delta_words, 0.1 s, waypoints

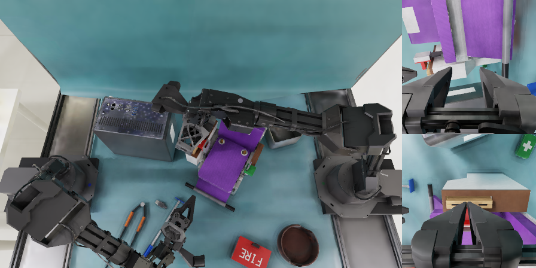R -22 631 286, -16 98 10, 47 -1 88, 0. L -31 757 123, 50 16 85, -18 98 -8, 35. Camera 860, 0 91 42, 100 0 0

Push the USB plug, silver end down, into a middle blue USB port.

R left 2 up 14 away 2 tipleft 2 L left 49 down 22 away 4 tipnear 23 ccw 15 tipleft 27 open 1
